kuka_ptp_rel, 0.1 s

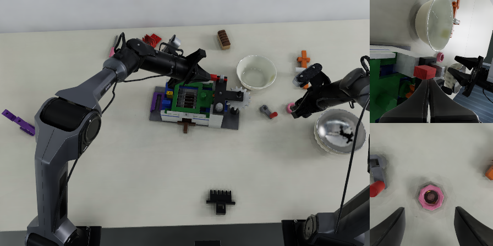R joints -14 107 -58 28 37 -69, 365 -341 65, 28 19 -94, 54 -84 -1, 51. L joints -22 129 -99 -67 55 9, 426 -53 137, 5 -82 -56, 8 -56 82, 0. Camera -17 -1 830, 40 1 -92, -2 -100 -2

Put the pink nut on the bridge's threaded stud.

R: GRIP(51.7)
L: PTP_REL {A1 -0.01, A2 -0.05, A3 0.01, A4 0.02, A5 0.10, A6 0.04}
